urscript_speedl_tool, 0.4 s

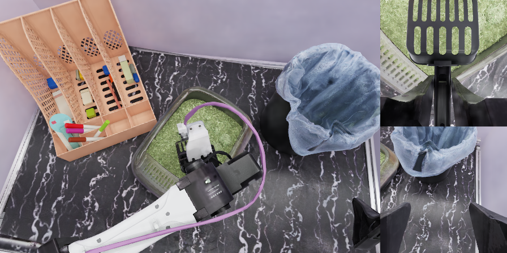R 329 423 10, 11 39 91, 99 -15 -5, 88. L 31 635 93, -11 87 49, 95 -4 30, 23. Camera 775, 0 94 33, 100 0 0

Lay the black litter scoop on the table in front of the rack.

speedl(in_tool([0.000, 0.000, 0.000, 0.00, 0.00, 0.00]), a=5) # right
rq_move(0) # right
speedl(in_tool([0.032, -0.259, -0.023, 0.13, 0.14, -0.12]), a=5) # left
rq_move(255) # left
